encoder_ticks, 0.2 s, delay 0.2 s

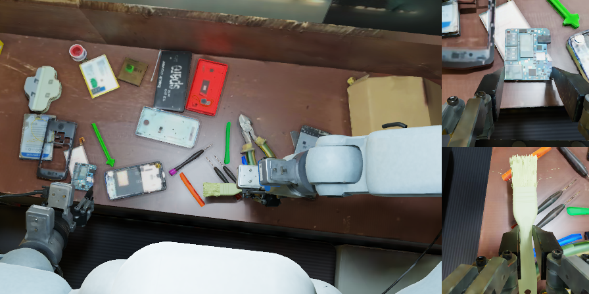R joints -151 -50 69 119 54 -20 -5, 247 -31 59, -6 46 -88, 99 12 0, 13. L joints 38 -6 78 -124 -67 -23 -45, 222 306 16, 62 -4 -79, -6 -100 1, 46. Camera 96 -2 1265, 19 2 -98, 10 -100 0
334,1477,2838,3406,2667,1825,1986,13,2477,1975,2938,632,1284,1781,1537,46

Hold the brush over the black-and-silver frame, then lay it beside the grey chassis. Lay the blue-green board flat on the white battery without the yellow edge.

334,1477,2838,3405,2667,1825,1985,0,2480,1974,2940,635,1286,1776,1536,62
